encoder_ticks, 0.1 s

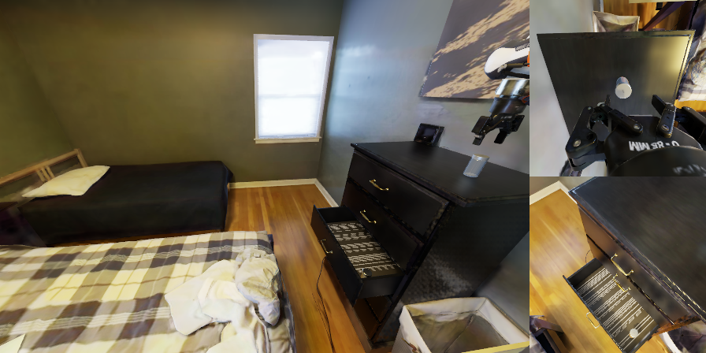R joints -20 6 -14 -91 1 100 -34, 506 -335 136, 0 -3 -100, 2 100 -3, 88. Camera -54 572 333, 88 -10 -46, -11 -99 0
1821,2117,1889,1008,2056,3186,1662,88

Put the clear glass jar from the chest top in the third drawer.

1805,2146,1883,1050,2086,3161,1616,88
